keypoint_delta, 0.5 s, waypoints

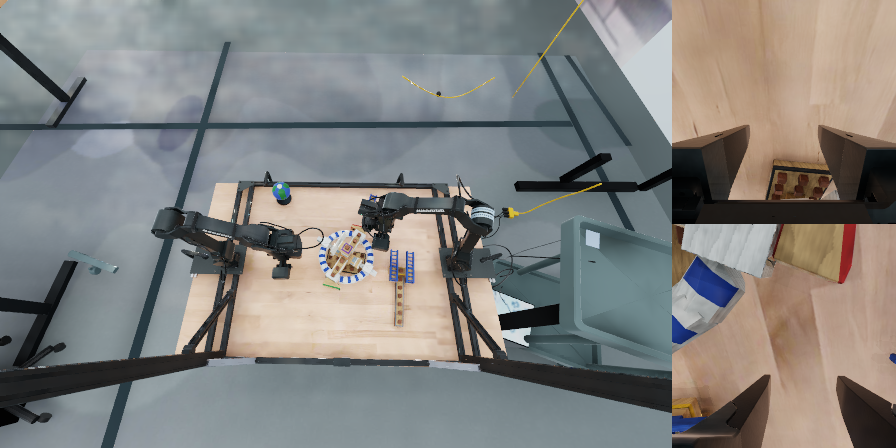R 181 951 386, 0 100 -1, 24 1 97, 36. L -178 970 288, 26 97 0, 3 -1 100, 55. Camera 1046, 0 91 41, 100 0 0

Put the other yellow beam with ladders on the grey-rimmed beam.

R509528662491501501505500506 L500500500500500504500500495
